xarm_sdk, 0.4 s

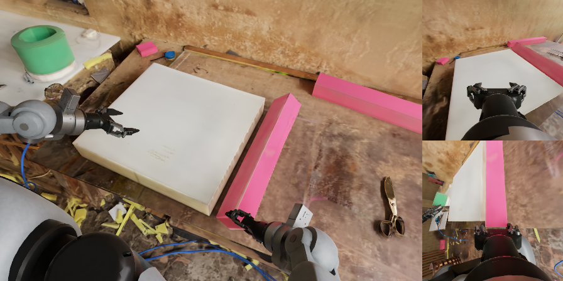R 289 -355 95, 37 56 -74, -13 -76 -64, 69. L 489 56 189, 67 -42 -62, -53 -85 0, 102. Camera -31 -373 883, 59 17 -79, 28 -96 0
right.set_servo_cartesian([288.5, -354.9, 94.6, -139.4, -12.2, -20.0])
right.set_gripper_position(577)
left.set_servo_cartesian([489.0, 55.8, 188.8, 179.9, -52.0, -31.7])
left.set_gripper_position(850)

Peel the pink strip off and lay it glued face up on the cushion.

right.set_servo_cartesian([283.4, -360.6, 103.1, -128.0, -9.6, -23.7])
right.set_gripper_position(226)
left.set_servo_cartesian([467.7, 107.7, 215.5, 179.7, -52.4, -31.8])
